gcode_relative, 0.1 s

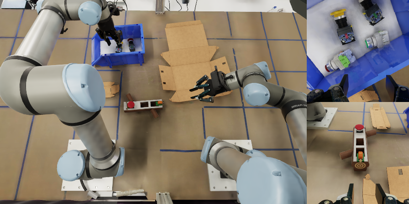R 328 -151 173, -7 76 -64, 100 9 0, 36. L 608 254 177, -19 -13 -97, -35 -92 19, 60. Camera 28 52 959, 31 -1 -95, 0 -100 1

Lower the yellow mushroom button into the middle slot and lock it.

T1 G91 G1 X0.0 Y0.0 Z0.0 A0.0 B0.0 C0.0 S35.4
T2 G91 G1 X5.8 Y0.4 Z-13.0 A1.5 B0.5 C2.0 S51.8
